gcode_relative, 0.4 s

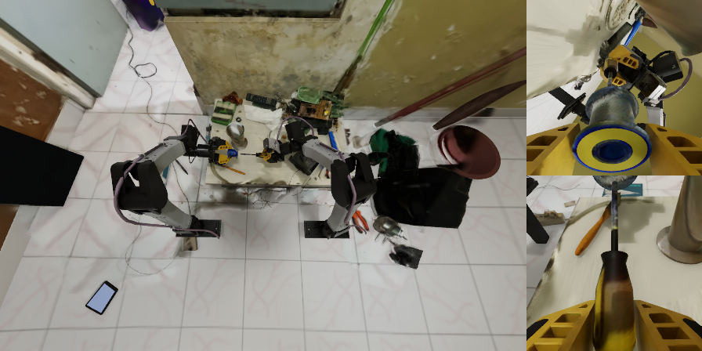R 350 -11 263, -10 86 -50, 100 9 -4, 27. L 341 156 315, 5 -97 -26, 58 -18 79, 49. Camera 64 -6 943, 26 0 -97, 1 -100 0

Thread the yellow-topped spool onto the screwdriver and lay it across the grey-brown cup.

T1 G91 G1 X0.0 Y4.8 Z2.1 A0.0 B0.0 C0.0 S0.0
T2 G91 G1 X0.0 Y0.0 Z0.0 A0.0 B0.0 C0.0 S7.3
